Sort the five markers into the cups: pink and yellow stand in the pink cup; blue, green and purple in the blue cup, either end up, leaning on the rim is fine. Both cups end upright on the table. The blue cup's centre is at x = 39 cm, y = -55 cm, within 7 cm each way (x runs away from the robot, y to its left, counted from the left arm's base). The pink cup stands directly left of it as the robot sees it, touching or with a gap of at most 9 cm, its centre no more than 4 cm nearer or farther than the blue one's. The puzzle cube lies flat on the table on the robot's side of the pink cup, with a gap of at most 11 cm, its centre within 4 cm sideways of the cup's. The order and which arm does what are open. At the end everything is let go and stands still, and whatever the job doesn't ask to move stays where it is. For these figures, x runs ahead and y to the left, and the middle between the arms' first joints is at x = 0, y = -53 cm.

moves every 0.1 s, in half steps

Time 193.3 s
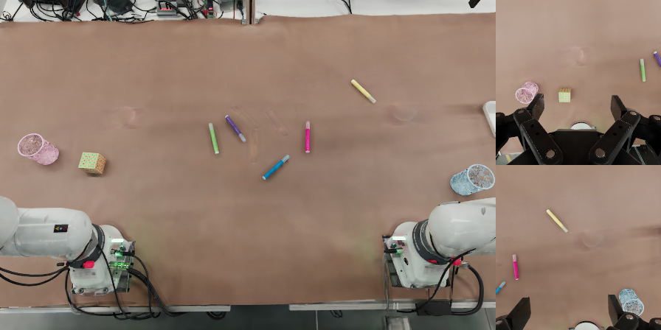C570 R641636400493599492600506496084e633591290 L370636406502600494600498493085e368591293

R508504486500500500471 L496508488
R516508472500502500471 L490516474
R526526454498506500471 L486536460498500500500
R534540438498510498487 L480552446
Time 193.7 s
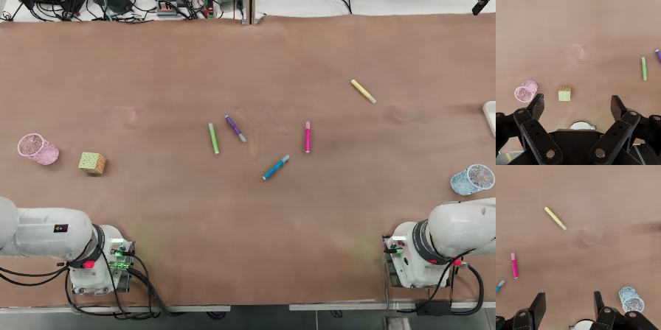C570 R642639398493599490600507494055e634591289 L369639404502600493600498494085e368591291

R539552428500512498500 L477564434498502500500
R539560422500514498500 L477570428
R539564418500516496500 L477572426500504500500
R539566418500516494500 L477574426500504502500
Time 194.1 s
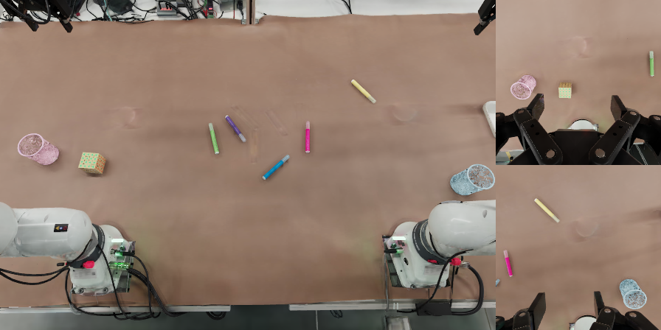C570 R647648390491599488599508488055e634590281 L367650397502599490600498494085e368590284

R537566420500516494500 L479574428
R537566422500516494500 L479574430500504502500
R537566424500518494500 L477574432
R539566424500518494500 L475574432500504502500
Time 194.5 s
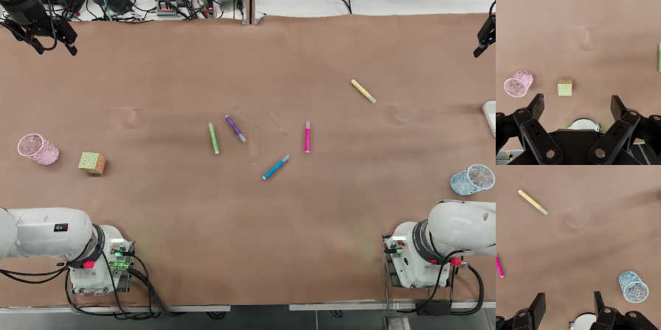C570 R652659381490599486598507481055e633589274 L365662389502599487600498494085e368589277

R539566426500518494500 L473574434
R539566426500516494500 L473572434500504504500
R537566428502516494500 L472572436500504504500
R537566428502516494500 L472572436500506504500
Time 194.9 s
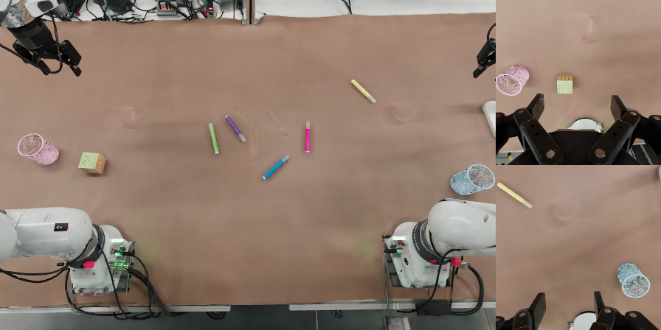C570 R657670372489598485596506473055e633589268 L363674381502599484600497495085e367589272

R535566428500518494500 L470572438500506504500
R535564428500518494500 L470572438500506504500
R535564430500518492500 L470570438500506506500
R537564432500516492500 L470570440502506506500
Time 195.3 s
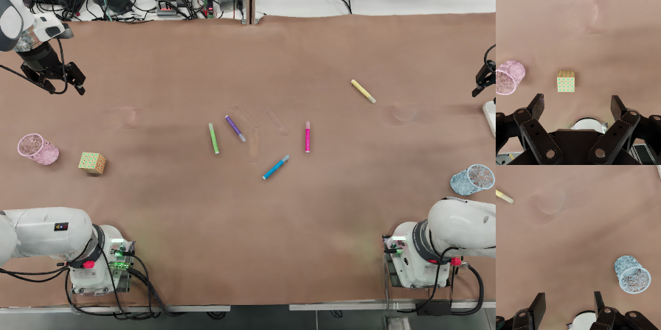C570 R662680364489598483594505466055e633590263 L360687374502598482600497494085e367589269

R535566432500516494500 L470570440502506506500
R535566432500516494500 L470570440502506504500
R535566432500516494500 L470570440500506504500
R535564434502516494500 L470568442500504504500
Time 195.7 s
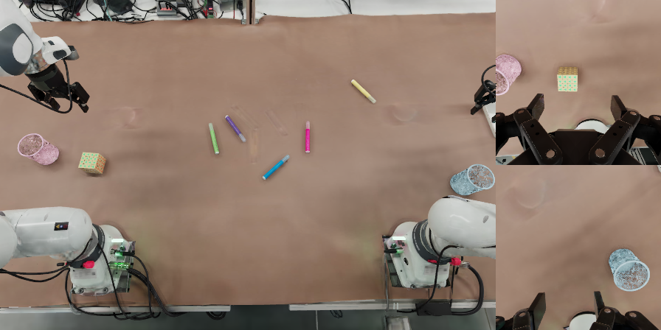C570 R666692355487597481591504459055e632590261 L358699366501598479600497494085e367589268

R535564434502516494500 L470568442500504504500
R535564434500516494500 L472568444502506504500
R532564436500518494500 L472570446502506504500
R532564436500518494500 L472570446502506504500
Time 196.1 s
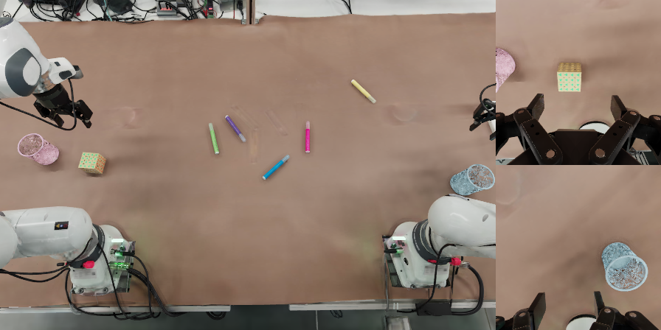C570 R671703347486597481588503452055e632590260 L355711359501597477600498494085e367589268

R532564438500516494500 L472572446500506506500
R532566440500516494500 L472572448500506504500
R532568442498516494500 L472576452498506504500
R532568446498516496500 L472576456498506504500
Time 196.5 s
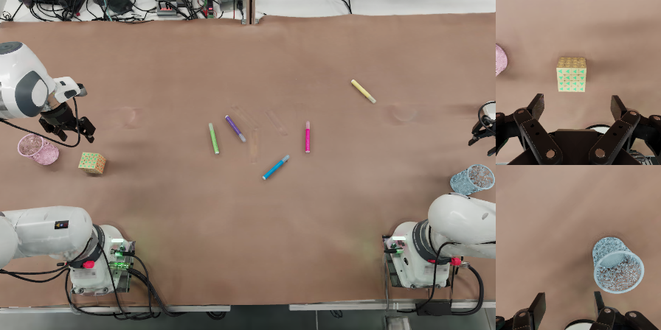C570 R675713339484597481584503445055e632590260 L353722351500597476600499494085e367589268

R526550460498512496500 L474558470498506504500
R526548466498510496500 L478552476498506504500
R526542472496508494500 L478544482498506502500
R526542474496508494500 L478542484498506502500
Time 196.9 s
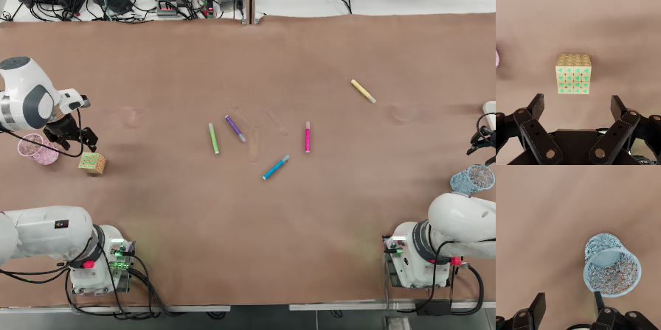C570 R677720334483597481581503441055e633590261 L352730347499597475600499493085e366589272

R524538474496506496500 L480538484
R522534478496506496500 L480534488
R520528482496506496500 L482528490500506504500
R518526486498504494500 L482524492500506504500
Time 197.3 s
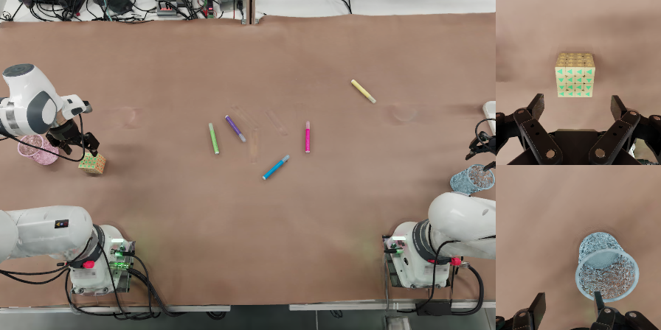C570 R678724332482596481579502439055e634590264 L351735345499597474600499493085e366589275

R518524486498504494500 L484522492
R516522486498504494500 L484522492
R516522484498504496500 L484522492
R516518486 L484518494
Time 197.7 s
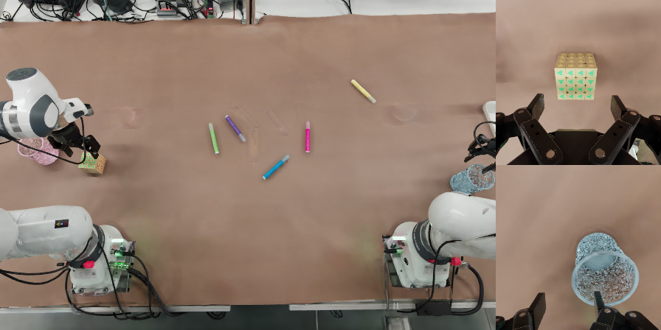C570 R679727331482596481578502437055e635590265 L350737345499596474600499492085e365589277

R516514490 L486512496
R514508492 L486508498
R512506494 L486504500
R512504494 L486504500
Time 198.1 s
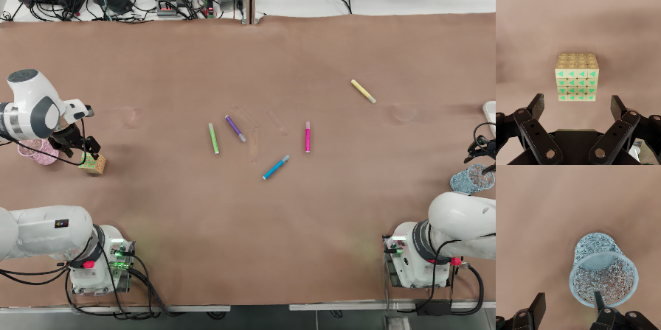C570 R679728330482596481578502437055e635590266 L350738344498596474600500491085e365589278

R512504494 L490502498
R510504494 L494502498
R506504496
R504502498
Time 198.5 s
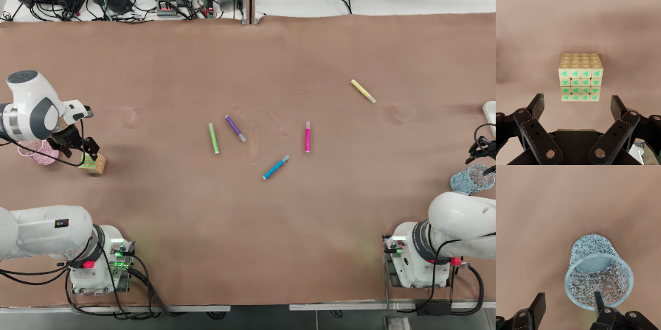C570 R680728330483597480578501437055e635590266 L349739344497597474600500491085e365589278

hold
hold
hold
R496512500 L502512504
R490526502 L504522506
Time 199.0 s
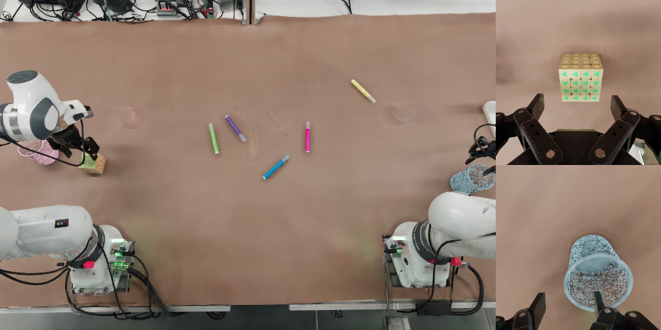C570 R681729330484597481578500437055e636590267 L349739344497597474600501491085e365589279

R490540502 L506538506
R488550502 L506550506
R490548504 L506554506
R492544506 L506552504
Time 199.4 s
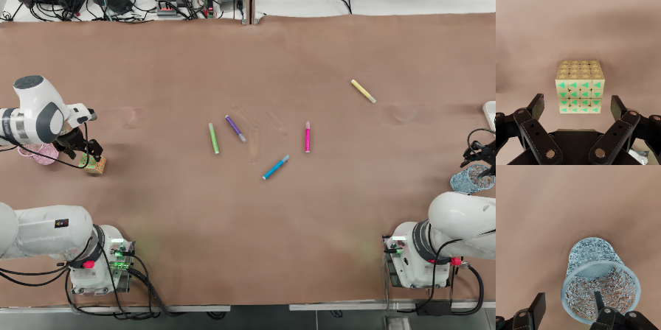C570 R680735329485597480577499437055e638589271 L349745345497597475599500490085e364590285

R492534508 L504544504
R490526510 L504536506
R488516510500500504460 L502526508
R488506512502500504460 L502518508
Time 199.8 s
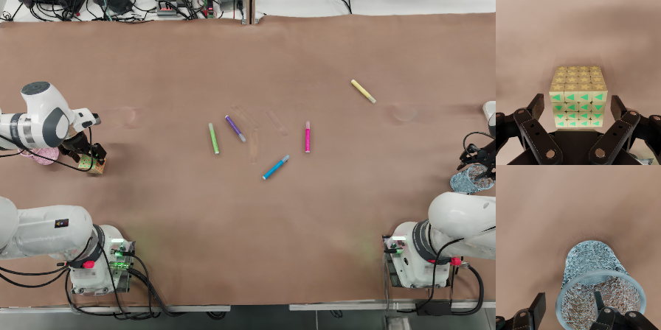C570 R681739328485597479578498437047e640590276 L350751344498597474599500489085e363591292

R488500512502500504460 L502510510498498502487
R488498514504500504460 L500504510498496502487
R488498514504500504477 L500500510500496502487
R488498514504500504485 L500500510
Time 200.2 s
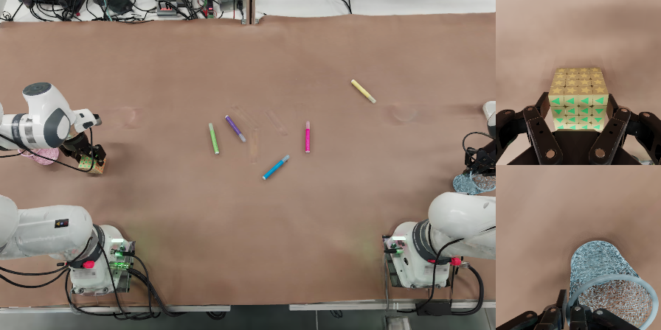C570 R681740329486597479578498437006e640590276 L349752344498597474599500489072e363592293

R488498512502502504494 L502500510
R490498510502502504494 L502500508
R494498506502500504494 L502500508
R498498502 L502500506
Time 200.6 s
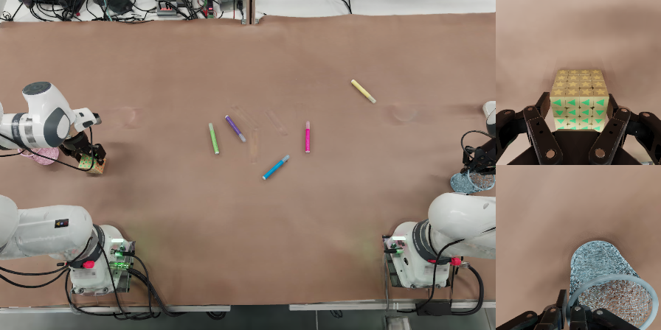C570 R679740330484597480577499436006e640590276 L349752345497597475600500490072e363592293

hold
hold
hold
L504500498498502500478
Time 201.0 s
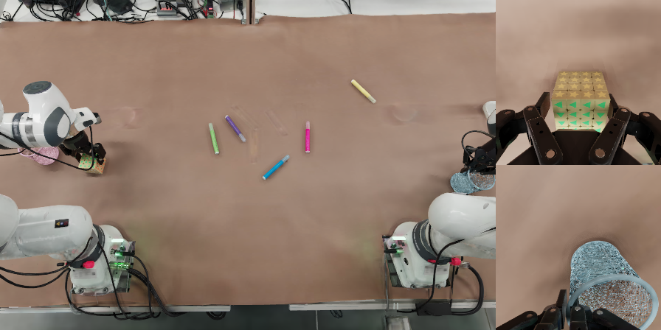C570 R679739330484597480578500437006e640590276 L349752346497597474600500491072e363592294

L504498498498502500478
L504498498498502500479
L502492498498500500490
L502494496498500500490
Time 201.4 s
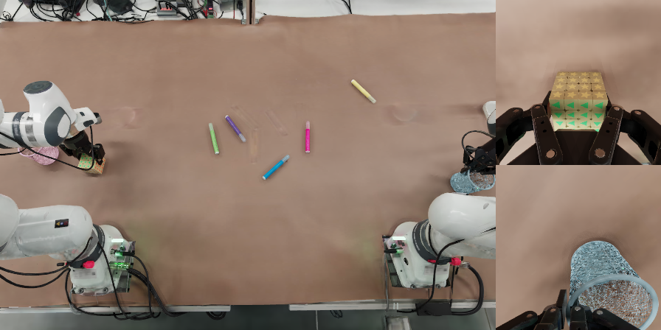C570 R679739330484597480578500437006e640590276 L349752346497597474600501491060e363592294

L502494498500500500490
L502494498
L502494498
L502494498
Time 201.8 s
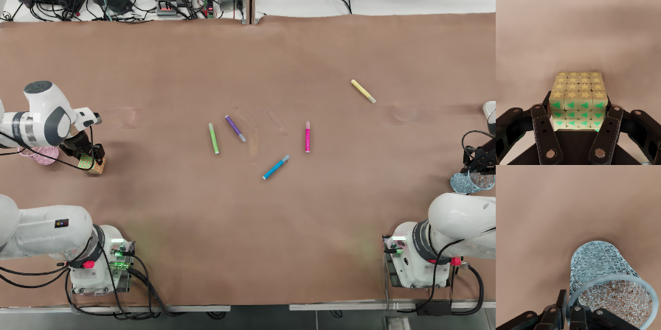C570 R679739330483597480578500437006e640590276 L349752346497596474600501491060e363592294

L502494498
R500482500 L502494498
R500466498 L502494498
R500436500 L502480498
R500410500 L502466496
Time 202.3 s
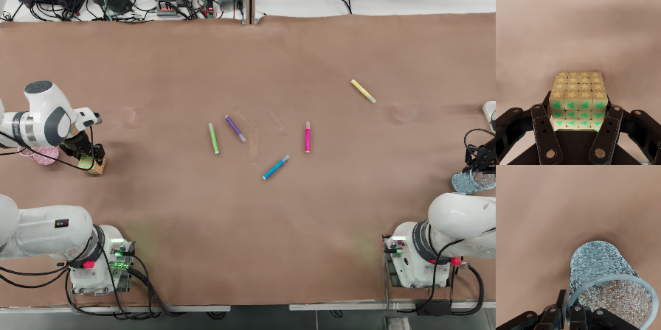C570 R679736330482596478578500437006e639590274 L349752345497596473600501491060e363592294

R498406500 L502460498
R498396500504502494494 L512452506
R498394498504502492494 L522450514
R500392496502502490494 L532452520502498498490
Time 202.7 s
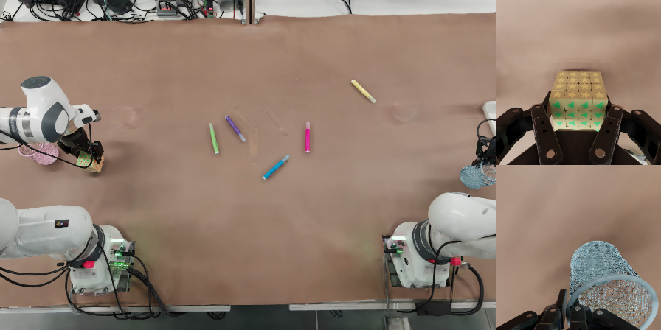C570 R678723331479596479578503438006e635590264 L350747346496596473600501490060e364591289

R500390500502502490494 L546460526502494498490
R502390502500502488494 L554470530502492496490
R502392506500504488494 L562478530502490496490
R500396514498504488494 L568484531500490494490
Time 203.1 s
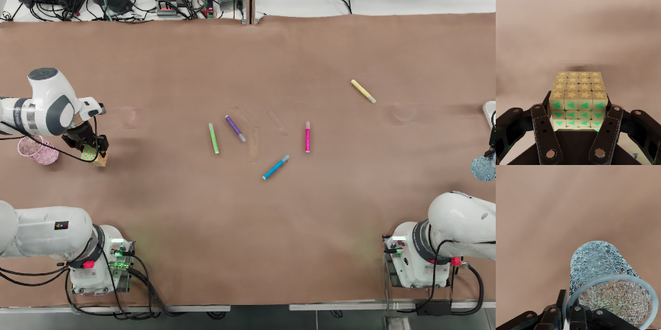C570 R678707333480596480579504439006e631591256 L356743350495596474600503492060e366590287

R496400524498506490494 L570486529500488494490
R492404532498506490494 L568490531500488494490
R482414548498506492494 L574494531500488494490
R474424560500506492494 L580496531498488494490
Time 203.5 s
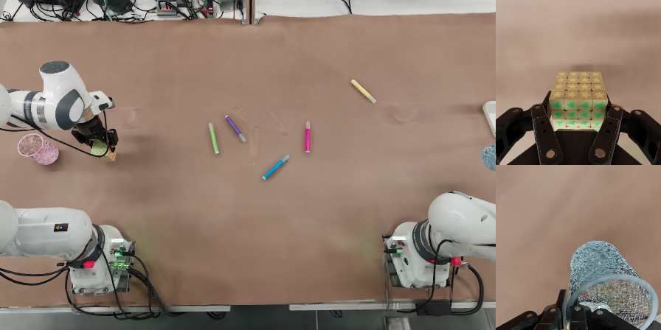C570 R676694338482596480579503439006e629592254 L365741354496597475600503496060e368590288

R476444552498506494494 L570500527498490494490
R472458558498506494494 L578504527498488494490
R468468564496508494494 L584506527498488492490
R461478574496508494494 L596508525496486492490
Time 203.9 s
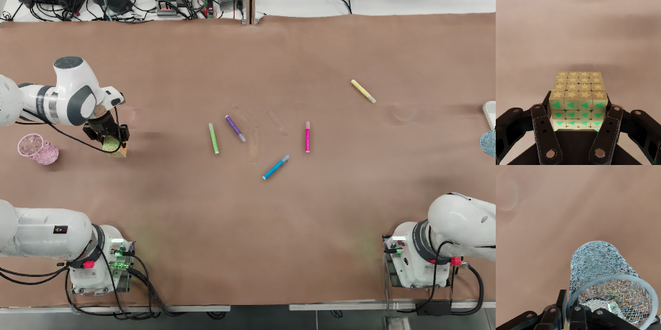C570 R671686346482597482579504439006e630591255 L376740357497597475600503500060e370591289

R455486582494508494494 L604508525496486492490
R451494584494506494494 L606508521496486494490
R449500584494506496494 L608508519496486494490
R447506582494508496494 L608510515496486494490
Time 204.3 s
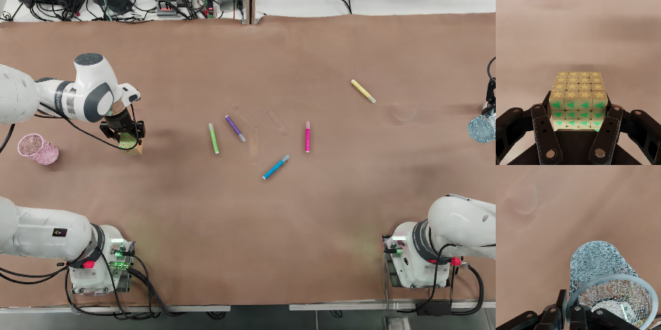C570 R663685357482597481580503440006e631590261 L390740360498597475600503505060e372591292

R445510582494508494494 L608510511496486492490
R443514580496508494494 L606510507496486492490
R441516580498508494494 L606508503496486492490
R437518576498508494494 L606508499496486492490
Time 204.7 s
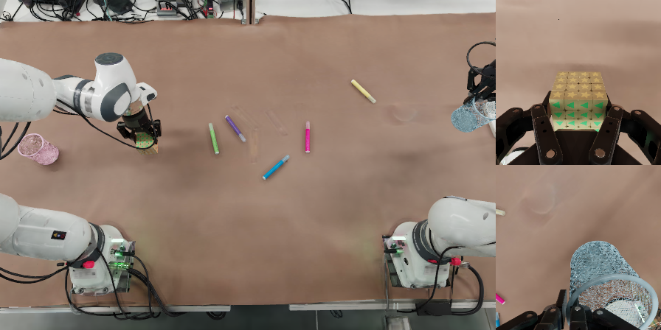C570 R653686366482596480580502440006e632589269 L404740360499597476599503510060e375592294

R437520574500508494494 L606508495496486492490
R433522571500508494494 L606508491496486492490
R431524569500508492494 L606510489496486494490
R427526565500508492494 L608510485496486494490
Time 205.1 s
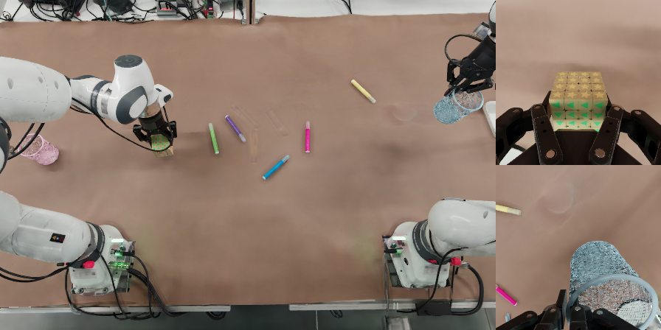C570 R644688374482596479580502440006e632589275 L416740358500597476599503514060e378593295

R424526563500508494494 L608510481496486492490
R424526561500508494494 L606510479496486492490
R422526557500508494494 L604510475496486492490
R422528555502508494494 L604512475498486492490
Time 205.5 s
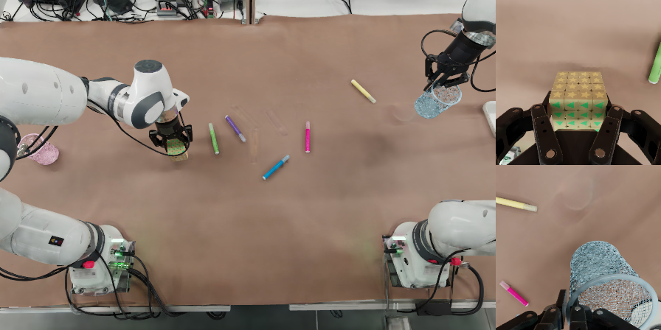C570 R630691381482596479580501440006e631590281 L431740353501597475598504519060e381594297

R422528553502508494494 L602512475498486492490
R418528549502508496494 L602512469498486492490
R416528545502510496494 L602512465496486492490
R416528543502510496494 L598510463496486492490
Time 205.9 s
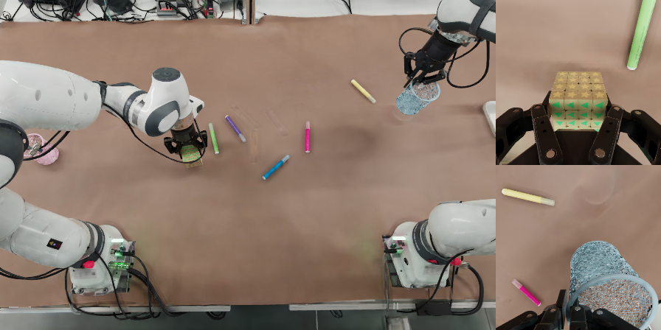C570 R619694386482596479580501440006e631590286 L443740348502597476597504522060e384594297

R414528539502508494494 L598510459496486492490
R412530537500508494494 L596510457496486492490
R412528535502508496494 L594510455496486492490
R410530533502508496494 L592510451496486492490
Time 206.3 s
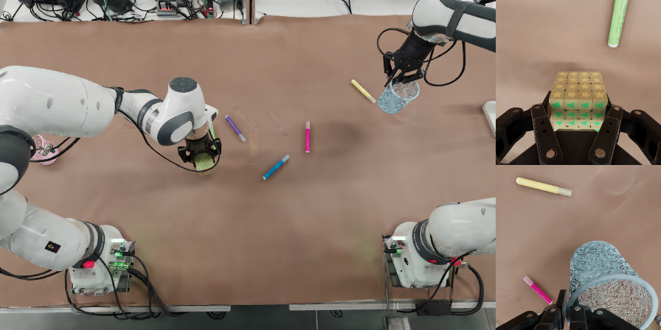C570 R604698389483596479580501440006e629591291 L456740339503597476596503527060e388595297

R408530531502508496494 L592510449496486492490
R410530527502508496494 L588510447496486492490
R406530523502508496494 L582510449496488492490
R406530521502510496494 L578508451496488492490
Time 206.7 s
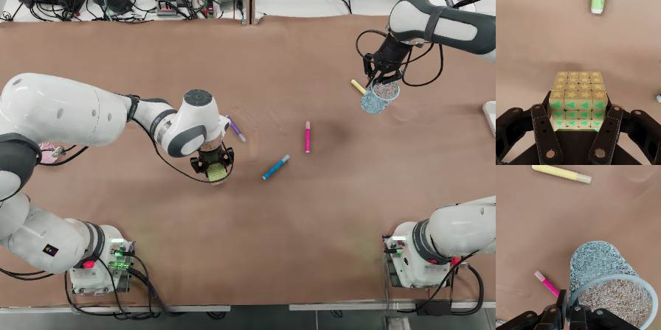C570 R591701391483596478580500440006e627593296 L467741331505597477595503531060e391596296

R408530519502510496494 L572508455496488492490
R406530517502508498494 L554508470496490492490
R404530513502508498494 L536508486494492492490
R406530511502508498494 L524508498494492492490
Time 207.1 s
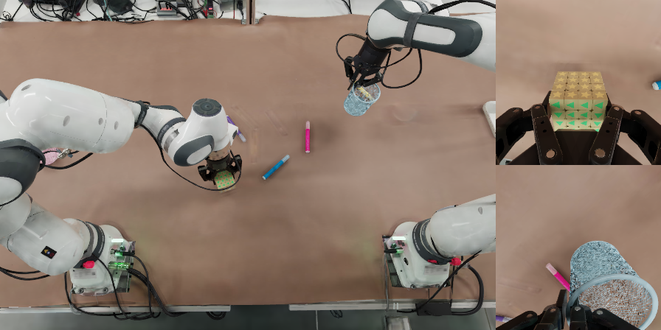C570 R577705391484596478580500440006e624594300 L472741325505597477595502532060e393596296

R404530507502508498494 L518508506494492494490
R402530505504508498494 L518508506496494494490
R404528503504508498494 L518506506496494494490
R402528499504508498494 L514506506496496494490
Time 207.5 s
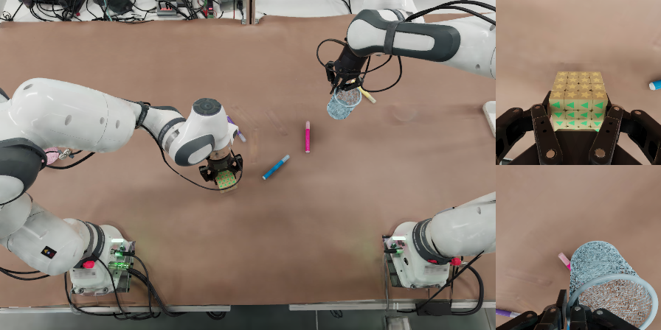C570 R563709390483596478580500440006e621596304 L474741325507597476594501535060e393597297

R402528497502508498494 L508506506496498496490
R406528497502508496494 L502504506
R406530493502508496494 L498502506
R406532493504508496494 L498498504
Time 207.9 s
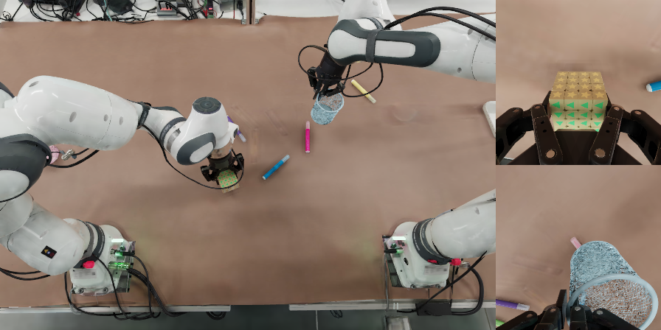C570 R550712387483596477579500439006e617598307 L475742326509596475593501536060e394597298

R410532491504508496494
R410532489506506496494
R410532485506506496494 L498498498
R414530485506506494494 L498498498
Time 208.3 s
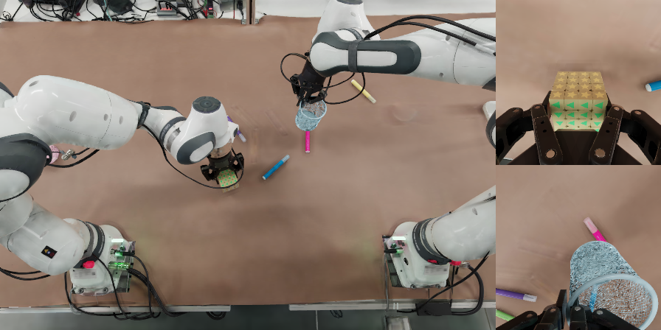C570 R536716382482596477579500439006e613600310 L475742326509596475594500535060e394598298

R414530481506506494494 L498498498
R414532481506506494494 L498498498
R418532483508504494494 L498498498
R420534481508504494494 L498498498
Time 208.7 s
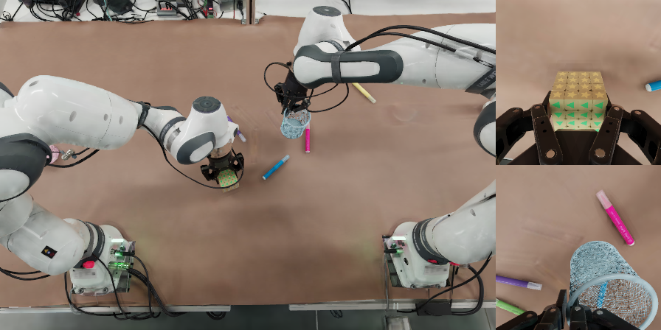C570 R523719376481595476579500438006e609603312 L475742326509596475594500535060e394598298

R420534479508504494494 L498498498
R420534475508504494494 L498498498
R422532475508504494494 L498498498
R442526486508504494494 L498498498
